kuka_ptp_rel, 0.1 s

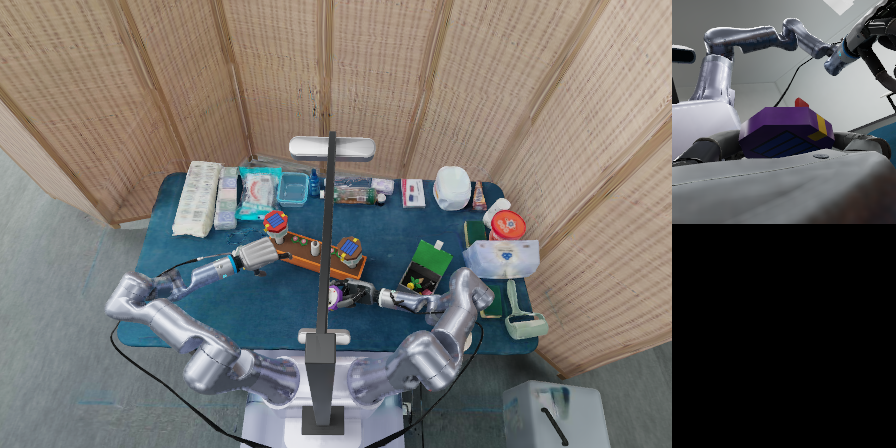R joints 49 -90 -6 -72 -118 55 114, 266 -22 144, -38 82 44, 70 56 -44, 73, tips -16 85 134, -22 149 134, -28 82 85, -45 82 78, -63 85 72. L joints -36 -67 -7 -78 123 66 -7, 365 164 158, 2 -40 -92, 44 -82 37, 88, tips 0 72 140, 11 152 148, 16 84 79, 34 89 74, 51 88 66. Camera -188 -7 1331, 52 -1 -85, 2 -100 3

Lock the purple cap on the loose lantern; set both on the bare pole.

R: GRIP(27.9)
L: PTP_REL {A1 0.46, A2 0.71, A3 -0.45, A4 -1.16, A5 -1.51, A6 -2.05, A7 1.44}
L: GRIP(94.5)
